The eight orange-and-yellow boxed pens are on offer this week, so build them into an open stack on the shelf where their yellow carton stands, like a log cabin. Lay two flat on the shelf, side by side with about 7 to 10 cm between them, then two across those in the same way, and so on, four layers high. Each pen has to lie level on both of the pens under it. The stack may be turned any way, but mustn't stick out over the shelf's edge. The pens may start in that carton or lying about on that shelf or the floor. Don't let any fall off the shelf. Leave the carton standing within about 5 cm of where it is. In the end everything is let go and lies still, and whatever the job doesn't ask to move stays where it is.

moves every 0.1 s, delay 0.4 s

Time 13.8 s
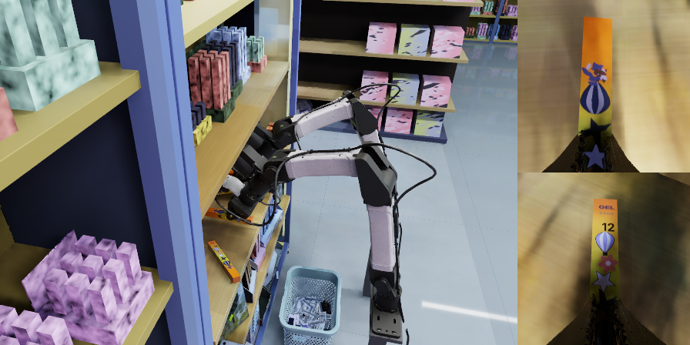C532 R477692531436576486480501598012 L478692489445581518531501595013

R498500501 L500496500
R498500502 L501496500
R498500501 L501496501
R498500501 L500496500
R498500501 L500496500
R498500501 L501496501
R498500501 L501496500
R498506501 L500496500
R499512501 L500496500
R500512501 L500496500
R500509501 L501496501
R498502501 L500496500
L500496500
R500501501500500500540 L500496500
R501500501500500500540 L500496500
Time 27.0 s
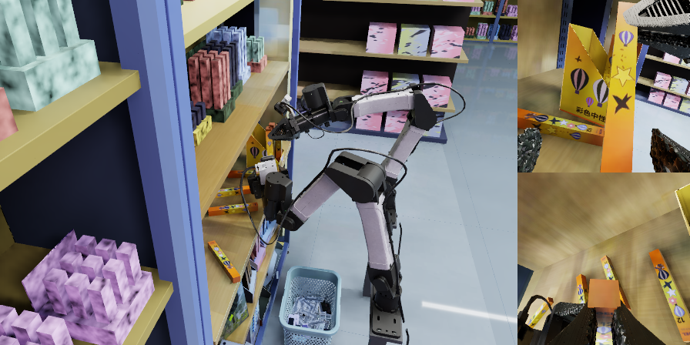C532 R507657553409536479508565575012 L506676536491493599598482508078

R498512499498500497490 L503487509502503504500
R498512499498500497504 L502488510502502504500
R498513498498500497500 L501490511502502503500
R498513498498500497500 L500491511501502503500
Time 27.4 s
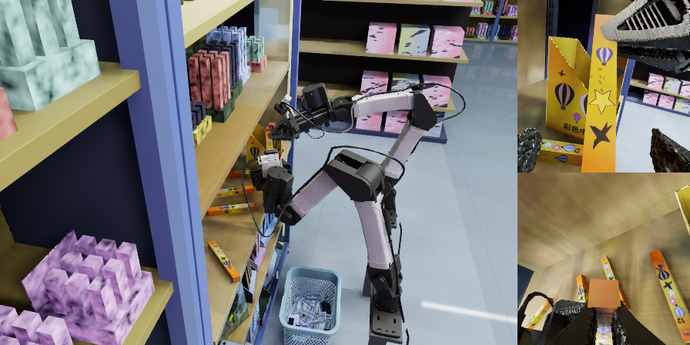C532 R507657553409535479508565575012 L508672541496490599599486502078

R498513498498500496490 L499490508501501503500
R498514498498500496490 L499490505501501503500
R499514498498500496504 L499491503501501503500
R499514498498500496500 L499491502501501503500
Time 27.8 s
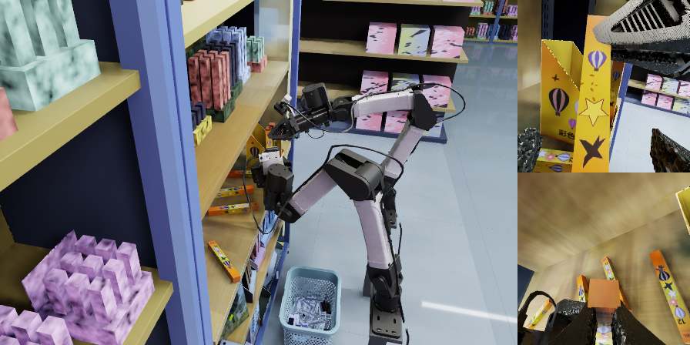C532 R507657553409535479508565575012 L509672544498489599599487501078

R499514498498500496500 L499491502501502503500
R499514498498500496490 L500491502501502503500
R499513498498500496490 L500491502501502503500
R498513498498500496504 L500491502501502503500
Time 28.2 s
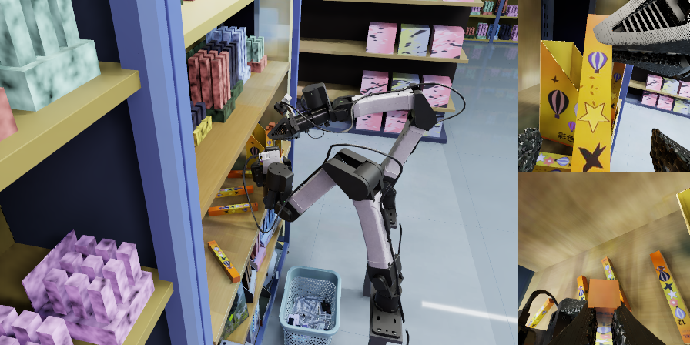C532 R507657553409535479508565575012 L509671545497489599599487502078

R499510499498500497500 L500491502501502503500
R499508499 L500491502501502503500
R500506498499499498490 L501493502501502503500
R500506498 L502496501
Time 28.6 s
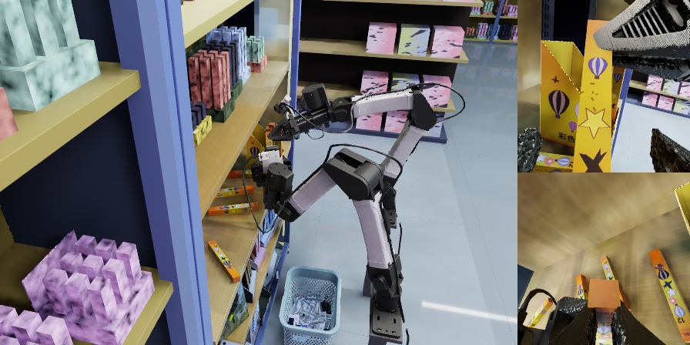C532 R507658553409536479509566575012 L509671545497489599599487502078

R500506498499499498504 L502499500
R500506498 L502500500
R500506498 L502500500
R500506498499499498490 L502500500
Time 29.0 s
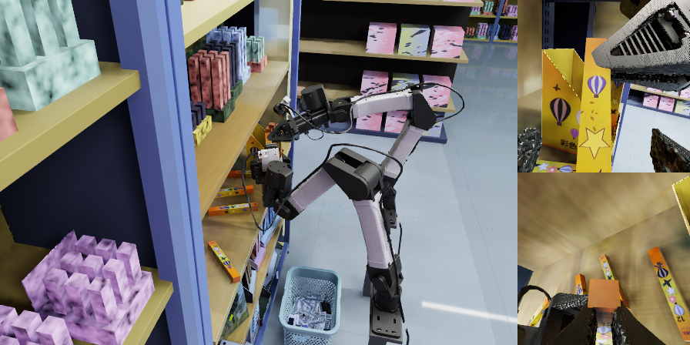C532 R507659553409536479509566575012 L508669545497488599599489501078

R500506498 L502500500
R500506499499500498504 L502500500
R500505499 L502500500
R500503499
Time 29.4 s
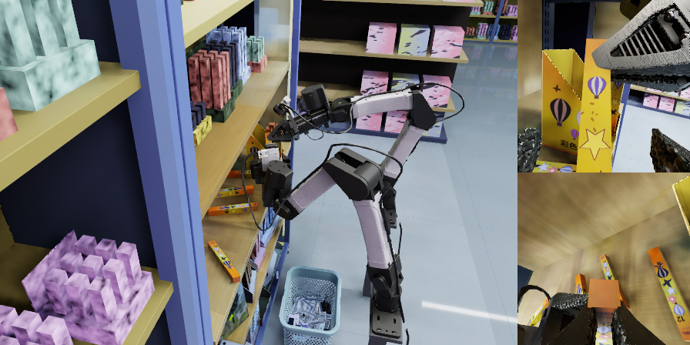C532 R507659553409536479509566575012 L508669545497488599599489501078

R500503500500500499490
R500502499
R500502499500500499504
R500502500
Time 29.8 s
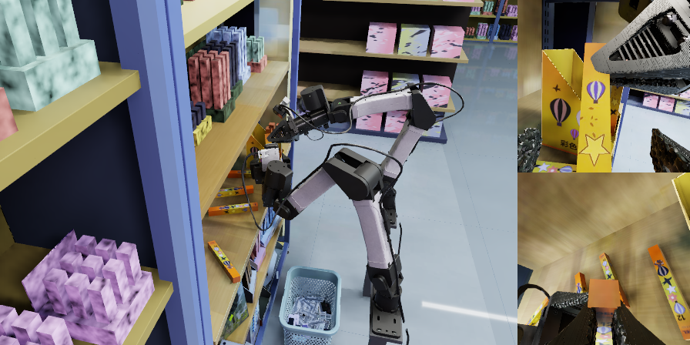C532 R507659553410537479510566574012 L508669545497488599599489501078

R500502499
R500502499500500500490
hold
R500501499500500500504 L499500500500500499460
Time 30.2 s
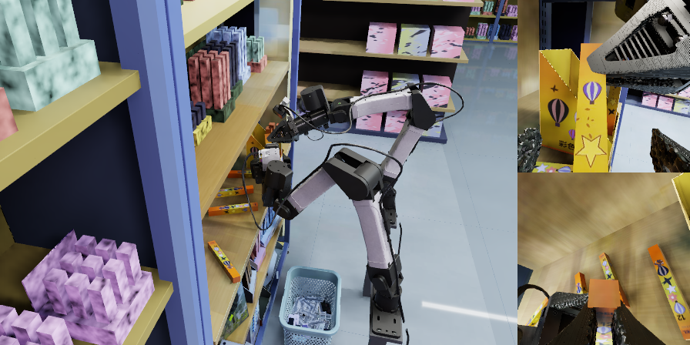C532 R507659553410537479510567574012 L509669545499488599599490500078

L499499500500500499460
L500499500500500499460
R500499500500500500490 L500500499500500499469
L500500499500500499479
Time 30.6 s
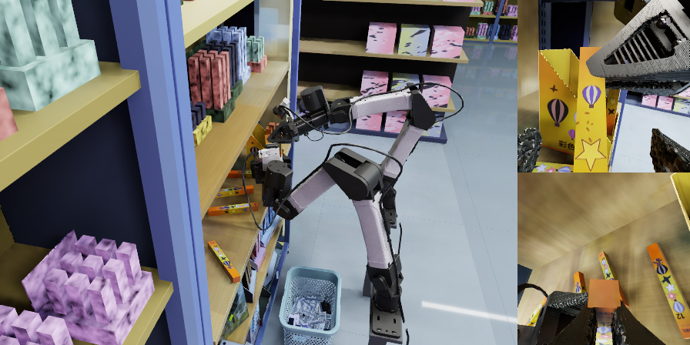C532 R507660553410538478510567574012 L509669545499488599599490500058

R500499500500500500504 L501500500500500499494
L502500500500500500495
L502500500500500500495
R500499500501500500490
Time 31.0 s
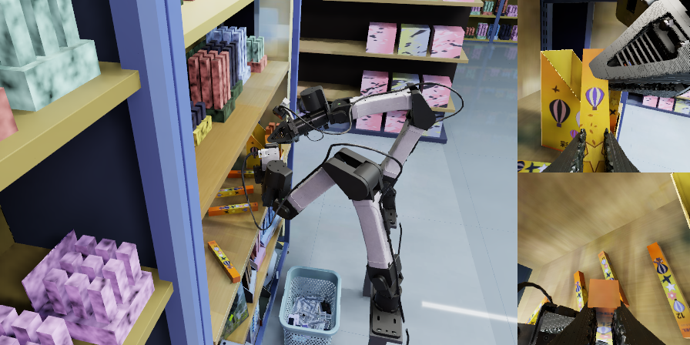C532 R507660553410538478510567574012 L508669545498488599599490501013

hold
R503498500501500500540
R507498500501500500540
R516496502501500499531
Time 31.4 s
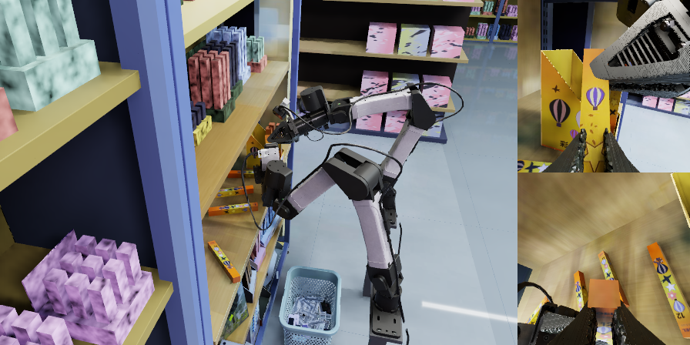C532 R507660553410538478510567574012 L508669545498488599599489501013

R525494505502500499506
R532490506 L493491491498497502490
R535489507 L484482483496493505490
R530494507502499498500 L481477480496492506490
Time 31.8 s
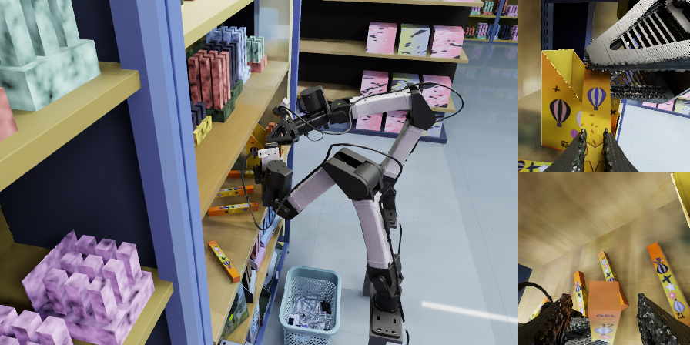C532 R507660553410538478510567574052 L508669545498488599599489501013

R528502510509502496500 L473470473494491508490
R527507514517505495500 L467470471491491509490
R522508513516505495500 L474477477492493507490
R524507520520507495500 L476485478490494505490
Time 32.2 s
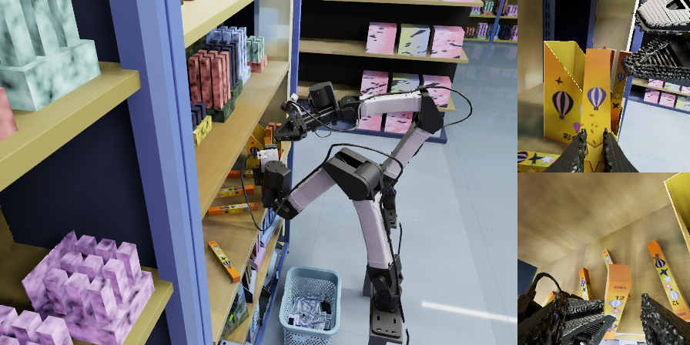C532 R514656554409536478508567574056 L507671544496492600599489503012

R527509526523508495500 L476490478488495504490
R528509529525508495482 L470497478486495502490
R528508531526508496482 L466504477486494500490
R523508528523508496491 L473512481487496498490
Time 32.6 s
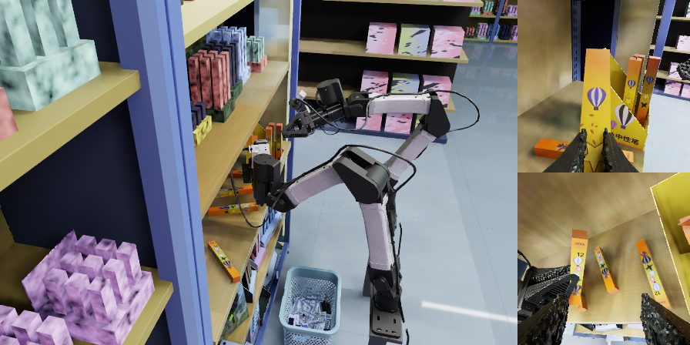C532 R520655556409538483510559580056 L496666537487499599599496513012

R521509531524508496500 L474518482485497496490
R520507535527508496500 L471522481483497495490
R519502540529509498500 L469522478482497495490
R517498540530508499500 L470522476481497495490
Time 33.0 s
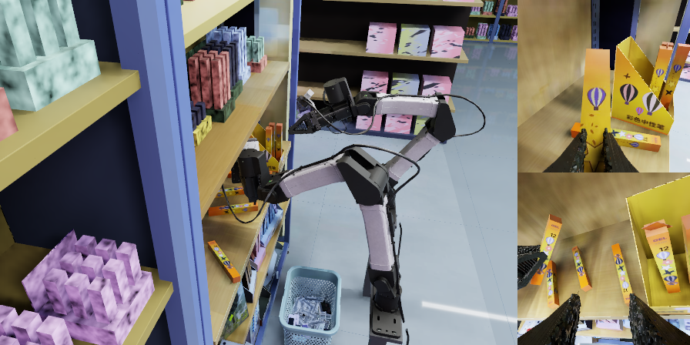C532 R526655562409541497515539591038 L486665531481512597598501519012

R513497534528507500500 L473527475480497493490
R509495529527506501500 L475531475478498492490
R497497521521504501500 L479536475477498491490
R489498517515503502500 L483538476477499491490
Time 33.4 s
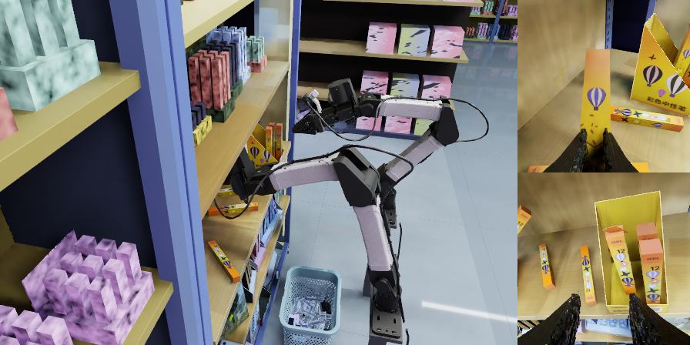C532 R530657570410541510520521596038 L478668527480525595598503520012

R489497514509503502500 L492533480482499491490
R493498511506503502500 L496533483482500491490
R499495508505503502500 L498530485483500492490
R501494507505503502500 L496525487485500494490
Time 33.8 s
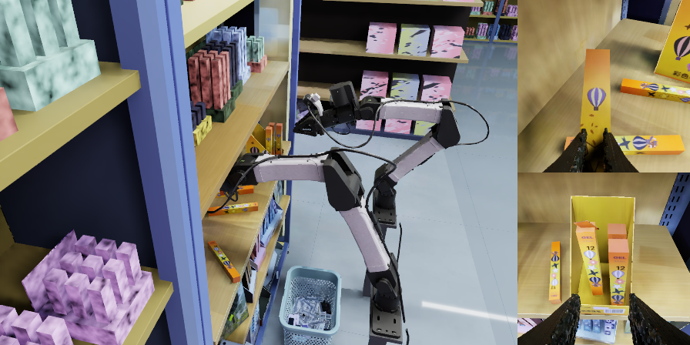C532 R531658576410539520522501597038 L468673522479543588598504521012

R502495507504503501500 L500525489488499494490
R502496508504504501500 L502523491492499495490
R502497507504503501500 L502519493495499496490
R502497507504503501500 L500517494497499497490
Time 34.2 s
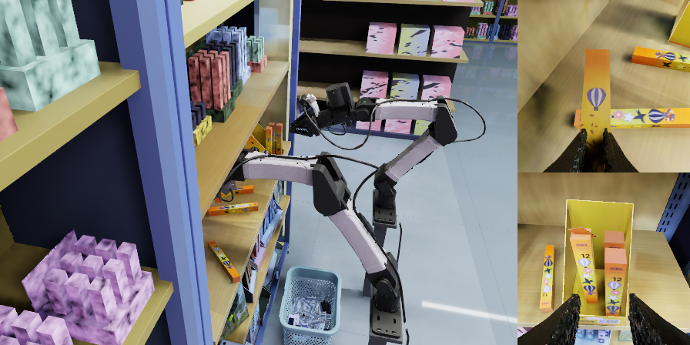C532 R528659578410538522522498597038 L465681519482559579598503520012

R503497507503503501500 L500520495497499496490
R503497507503503501500 L500522495497499496490
R503497506503503501500 L499520496498499497490
R502497506503503501500 L499518496498499497490
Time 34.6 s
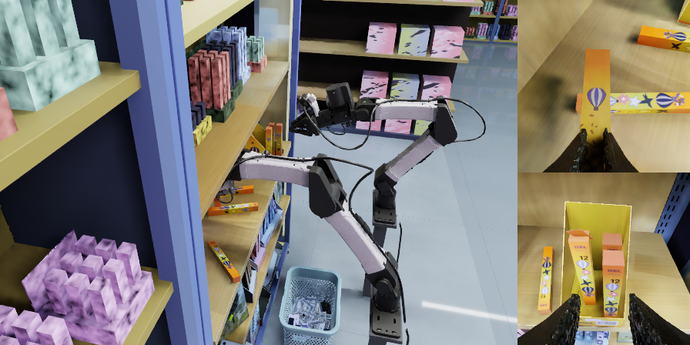C532 R528659578410537522523497597038 L465684517482563575598503520012

R503496506503503501500 L498514497
R503496507503503501500 L497511497
R503496507503503501500 L497510497
R503496506503503501500 L497510498
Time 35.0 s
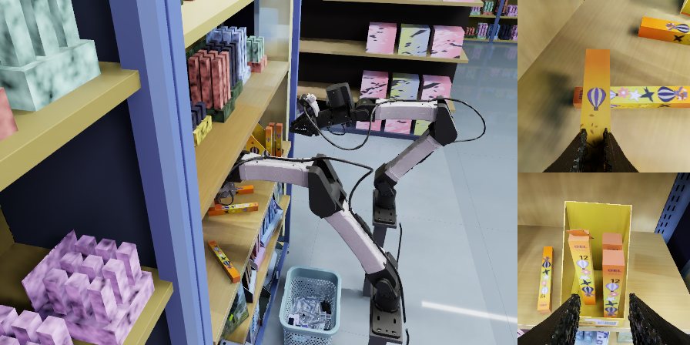C532 R528659578410538522523497597038 L465687517483565574598502521012

R502496506503503501500 L498510498
R503496506503503501500 L498510498
R503496507503503501500 L498510498
R503496507503503501500 L498510498
R503496506503503501500 L498510498
R502496505503503501500 L498509498
R502496506503503501500 L498507498
R503496507503503501500 L498504499
R503496506503503501500 L498502499
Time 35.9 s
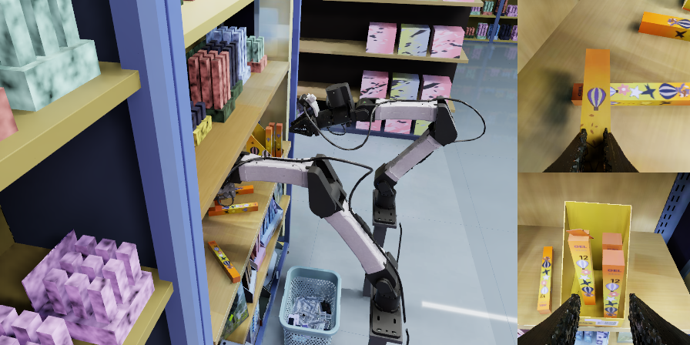C532 R528659578410537522523497597038 L465688516483565574598502521012

R503496506503503501500 L499502500
R503496506503503501500
R503496506503503501500
R503496506503503501500
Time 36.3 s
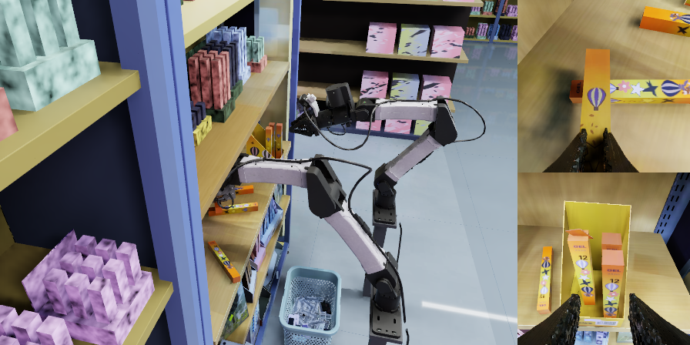C532 R528659578410537522523497597038 L465689516484566574598501521012

R502497505503502501500
R502497504
R502497502
R502496501
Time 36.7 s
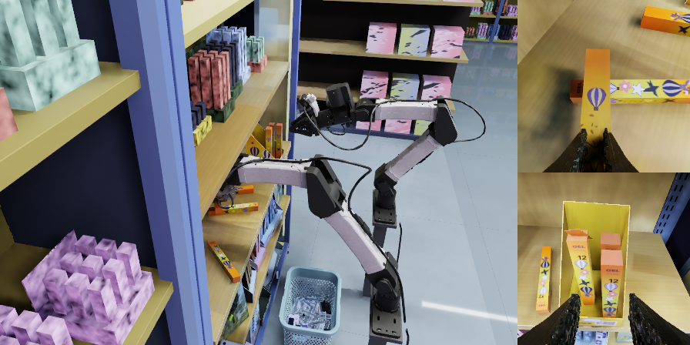C532 R528659578410537523524497597038 L465689516484566574598501521012

R502497501
R497499509501502501514 L499506501
R492501516501504501514 L497512503500499499490
R483505518501504501507 L498511503
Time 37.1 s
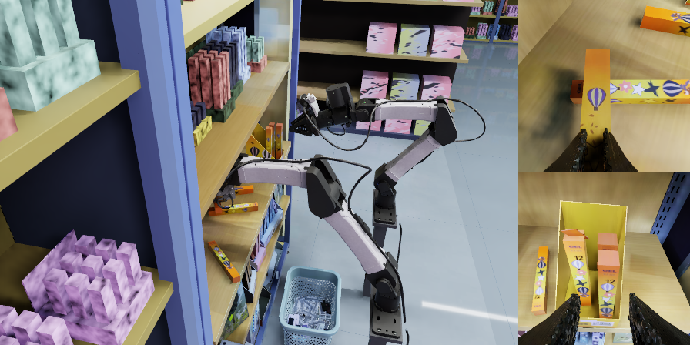C532 R528659579410537524524495597038 L465689517484566574598501521012

R475509515 L498507502
R475507511501501502500 L498500501
R479502509501500503500 L498497501
R485497506501500504500 L499497500500499499540
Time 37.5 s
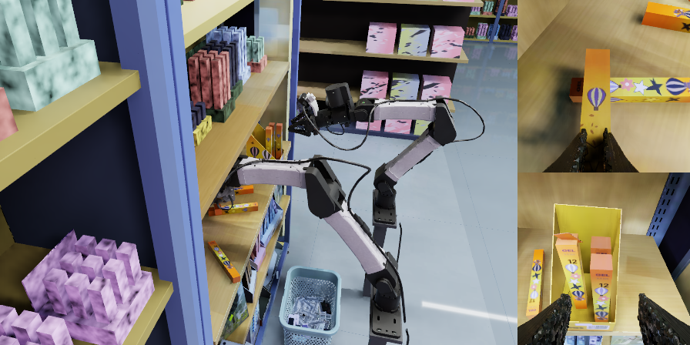C532 R527659581411536526526495596052 L465692517484566574598501521012

R488497505501500504500 L499496500500499499540
R492497503 L500495500500500500531
R495498503 L501492501500500501505
R497500502 L501491501
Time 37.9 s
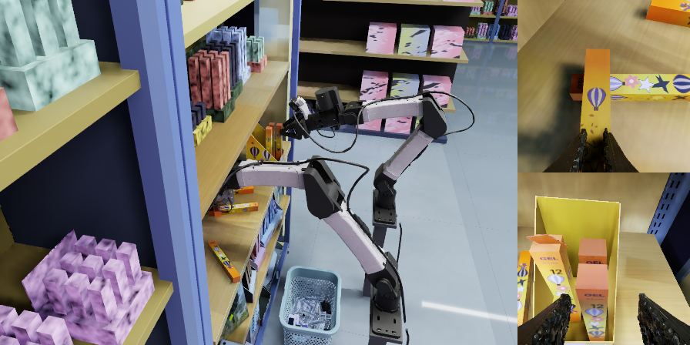C532 R519663584411537527527494596052 L465693517484566573598501521025

R498501501 L501491501
R498502501499500499460 L501481500500500500500
R498502501499500499460 L502471499500499499500
R499490501499500499476 L503458499503499501500
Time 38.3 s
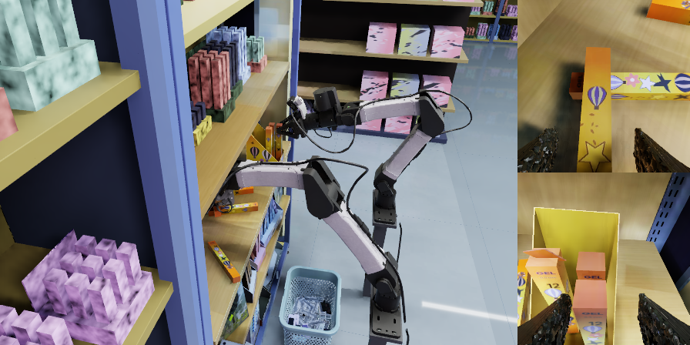C532 R518662585410534528527494596052 L464694517484566573598500521055

R499479500499500499494 L506452497505499501500
R499469499499500499495 L511453497511500503500
R500463498499500499495 L513446499518501508500
R502463497498500497490 L523443505524503511500
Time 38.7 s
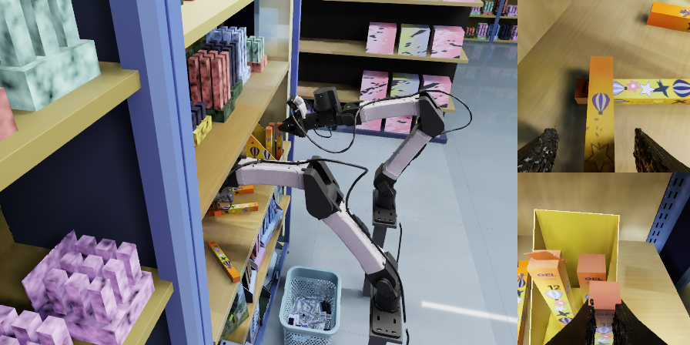C532 R518662585410534528527494596013 L463688517482565574598503521055

R504465497496500495490 L526434511527504514500
R515473491489497495490 L531430519528505516523
R526482486482495495490 L534430523527506516523
R526495484481495494490 L529438519522506513511
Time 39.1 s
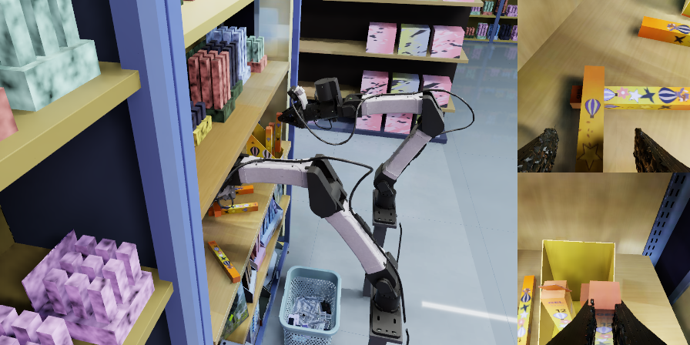C532 R517651585409531528528494596013 L466688517484562577598499522055

R521498482479494496490 L533440521520506512500
R514499478478493499490 L538442520520506511500
R510500480479494500490 L540447516518506510500
R505502478479494502490 L542444517519506510500
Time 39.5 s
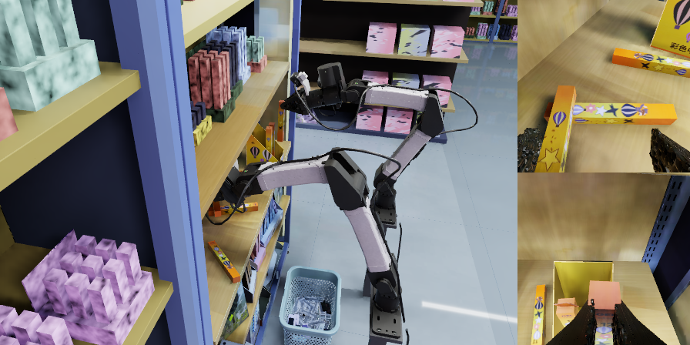C532 R520641584409534525527500596013 L475681519481544588598500521077

R502502477479494504490 L542444517519506510500
R500505478480494504490 L543447515518506509500
R497507476478494505490 L545448516519506509500
R495505474477494506490 L545448516520505508500
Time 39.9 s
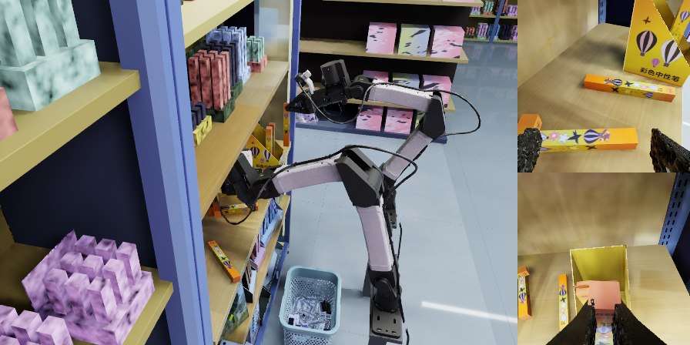C532 R523643580409539515523518596013 L486675526483530594598501518078

R495500475480494507490 L539452513518504508500
R495496474480494508490 L536455516519504507500
R495494475480494509490 L534459517520504506500
R495494476481495509490 L532469522521505503500
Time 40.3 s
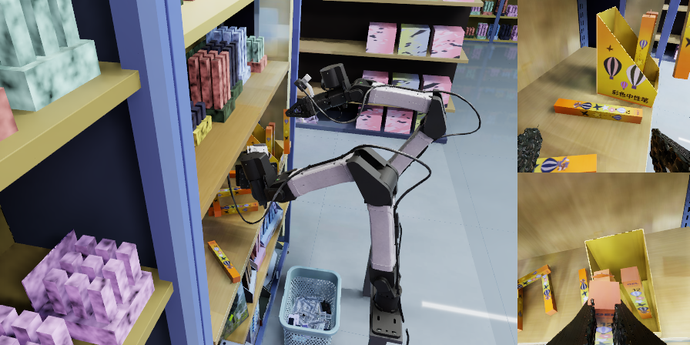C532 R523647577409540507521533592013 L497671530486519597599500514078

R495493478483495508490 L527475525521506502500
R496492484488496506490 L518475532522509502500
R497492489491497504490 L512478535521510501500
R498493492494497503490 L508474526517508502500
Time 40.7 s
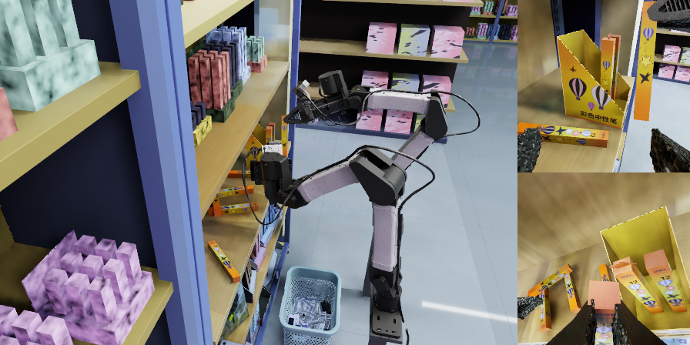C532 R521651571407537498518550585013 L509668537493506600600498507078

R499495492496497502490 L507463523515505504500
R500496492497497501490 L506458520512503505500
R500497492497497501490 L506466522509502504500
R500497493497497501490 L503477518506501502500
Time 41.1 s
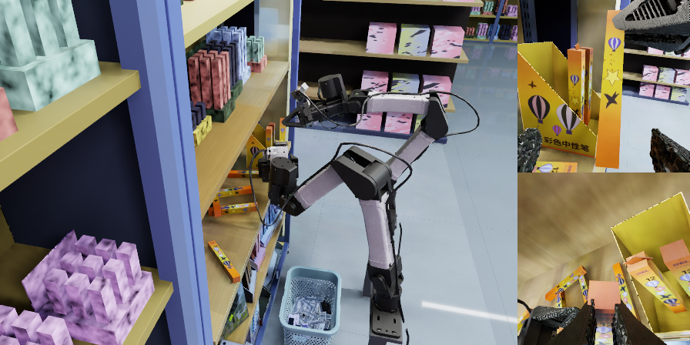C532 R520652569406534494516559579013 L515671548503492600600493496078

R500497493497497501490 L499483515504499501500
R500497493498497501490 L497482513504498501500
R500497493498497501490 L496480513504497502500
R500497493498497501490 L497481514503497501500
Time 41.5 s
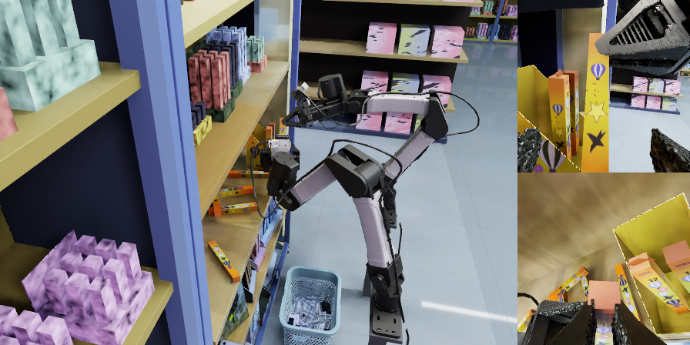C532 R519651569406533493515560578013 L518665554510484598599496490078

R500497493498497501490 L496484512503497501500
R500497493498497501490 L498489508501498500500
R500497494498497501490 L500493505501499500500
R500497495498498501490 L501493504500500501500
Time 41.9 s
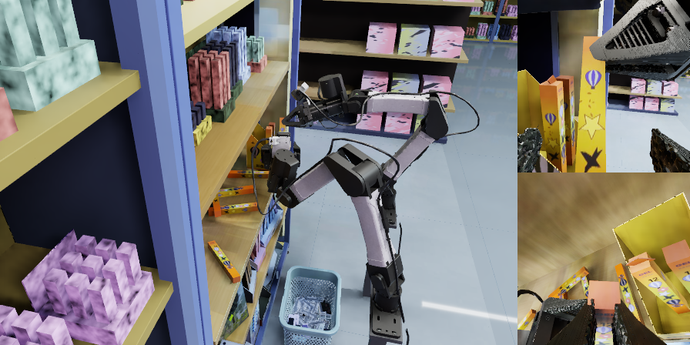C532 R519651569406533493515560578013 L519663558511483598599497488078

R500498497 L501493503
R500498498 L501493504
R500498499 L501492503
L501492503
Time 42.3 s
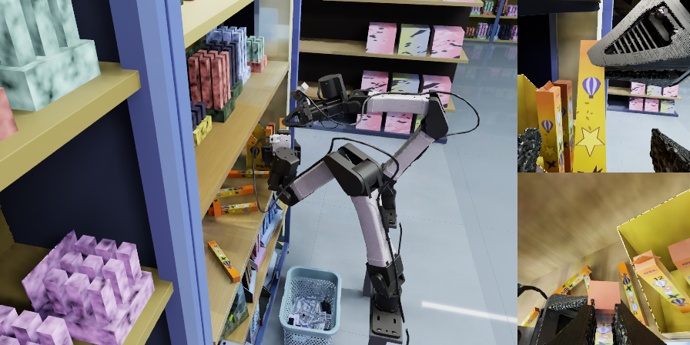C532 R519651567406532491514561578013 L519663559511482598599498488078

L501492503
L501492503
L501492503
L501491503
L501490503
L500491501
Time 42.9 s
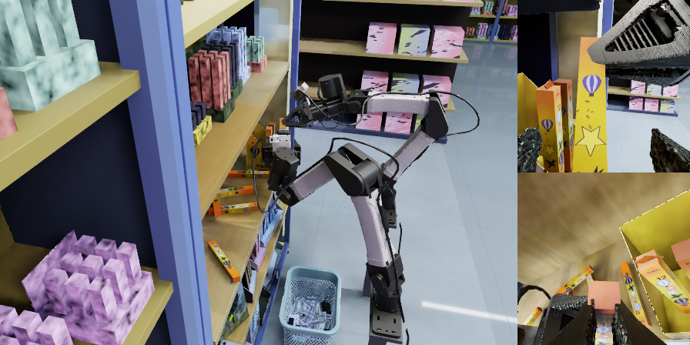C532 R519651567406532490513562577013 L519663559511483598599497488078

L499492500
L499492500
L499492500
L499492500502499501460
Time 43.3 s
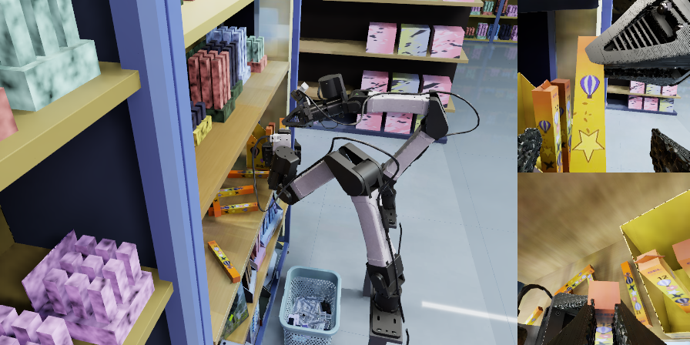C532 R519651567406532490513562577013 L520663560512483598599497488078

L499491500502499501460
L499492500502499501460
L499492500502499501469
L499492500502499501480
L501492499502500501495
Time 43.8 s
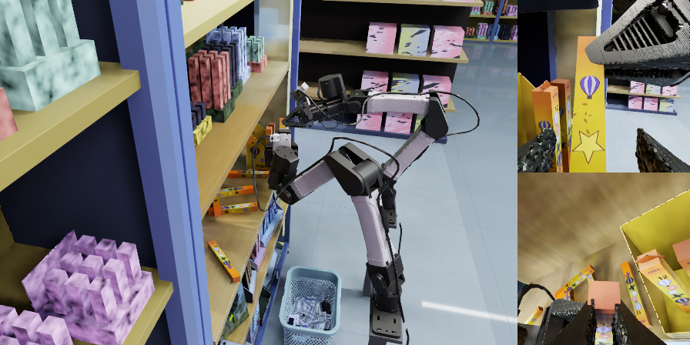C532 R519651567406532490513562577013 L520663560512483598599497488038

L502492499502501502495
L502493499502501502495
L502493499
L502493499
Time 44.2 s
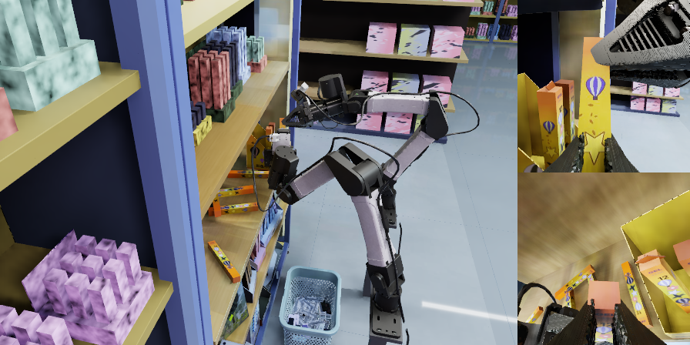C532 R519651567406532490513562577013 L519663560510483598599497489013

R503502501500500499540 L502493499
R506504501500500498540 L502493499
R514503503501500497530 L502494499
R521503503501500496505 L502495499
R529501504501500496500 L499490488498495502490
R534500503501499496500 L495485478495490503490
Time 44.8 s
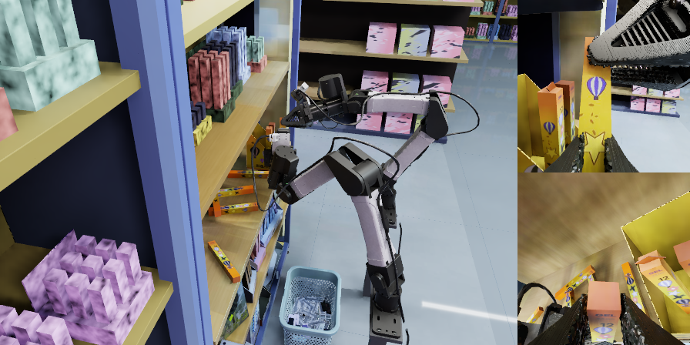C532 R519651567406532490512562577038 L519662560510483598599496489013

R523503501506500492500 L491488470489486501490
R512507499512501489500 L487493467485484500490
R499515496517502485500 L476500468482481499490
R493523496521504483500 L470510470479481498490
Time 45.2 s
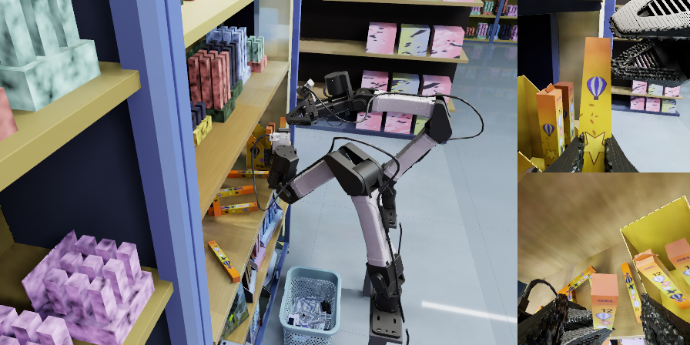C532 R526647569405530491512562578056 L520662559510485598599498490013

R489533495523507480490 L469523469476482496490
R488537496525509480490 L468524466475482495490
R488536495526510481495 L468524462475484496490
R488534496527511483500 L470524460474486497490
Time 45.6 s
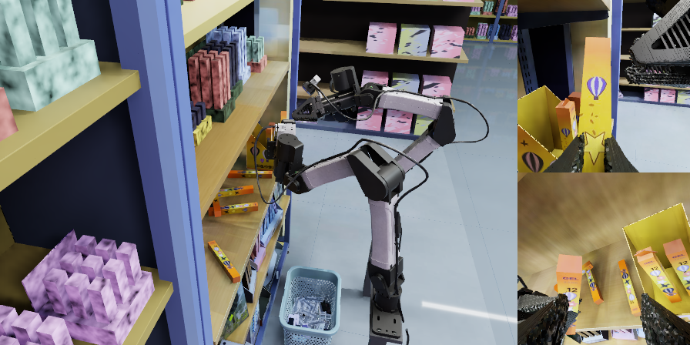C532 R527645565407535493513551585056 L517655551498496600600502502012

R493525503522510487500 L478519467480490498490
R494521505520510489500 L481526470481492497490
R493518504519510491500 L482531472482494496490
R490520498519508491500 L478534471482495495490
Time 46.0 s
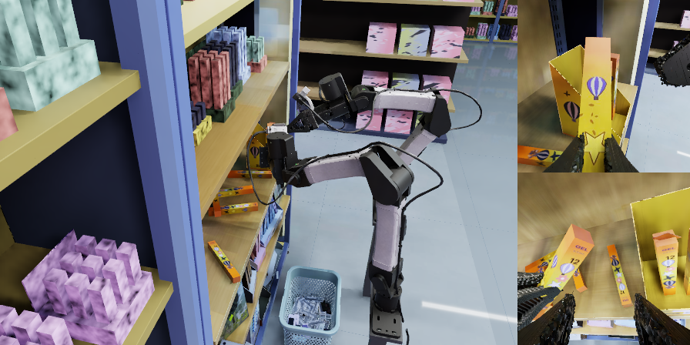C532 R522654557413549503520529594046 L506662542484519597599501516012

R492517499516506492500 L480530477485496495490
R492523504516507492500 L480535477483497494490
R491529504517506492500 L482538477481498493490
R488537500518505491500 L480535474480498493490
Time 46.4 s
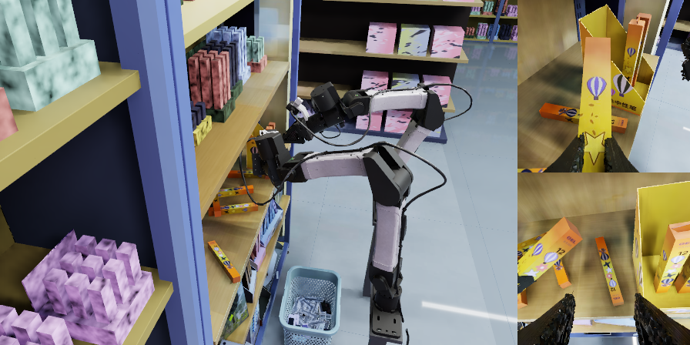C532 R519659554417553514525514596046 L501667536479533592598502522012

R492533503515504492500 L486529477484498494490
R492533508515504492500 L490532479483500493490
R490528511514504494500 L494533481483501493490
R488529510514503494500 L492532483483502493490
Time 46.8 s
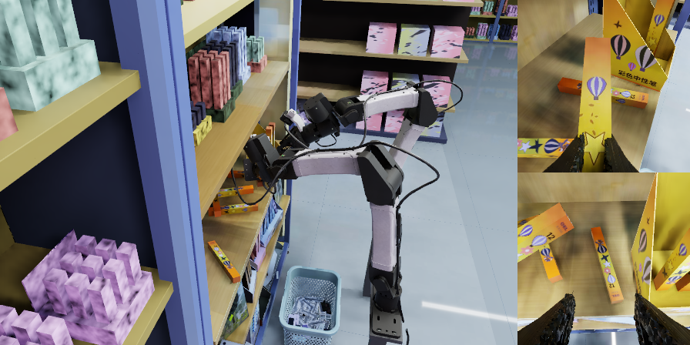C532 R516665550421557522528501596046 L495673530478546586597503523012

R491528509512502493500 L495530482485501493490
R494523509510502495500 L498529484489500493490
R495518509507502496500 L501527487492499494490
R496518510506502496500 L501526489494499495490
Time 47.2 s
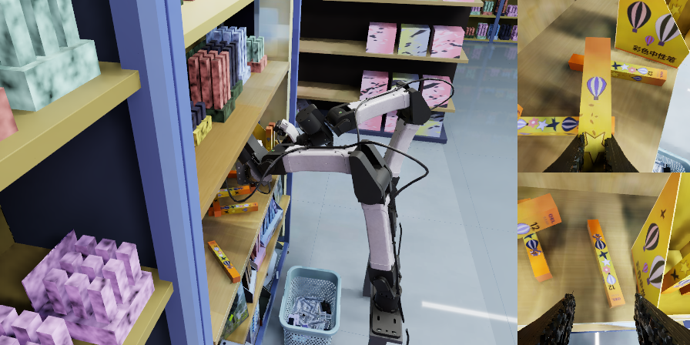C532 R512672550423557529529490595046 L491678527480557579598504522012

R497519510506502496500 L500526491495499495490
R497520509505502495500 L501528491495499495490
R497521510505502495500 L501530491495499494490
R497521511504502495500 L501531491496499495490
